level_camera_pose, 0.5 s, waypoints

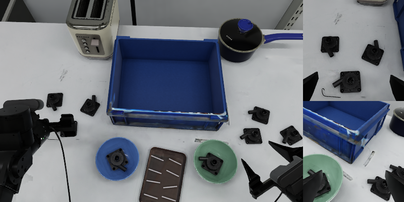R 279 627 156, -40 46 80, 86 -11 50, 88. L -276 620 255, 0 71 71, 100 -3 3, 88. Camera 776, 0 90 44, 100 0 0
R570657289460546580586489550088 L431655314500571571600497503088

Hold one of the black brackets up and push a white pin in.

R557653279449579533552498585088 L428654317496589545600500509088
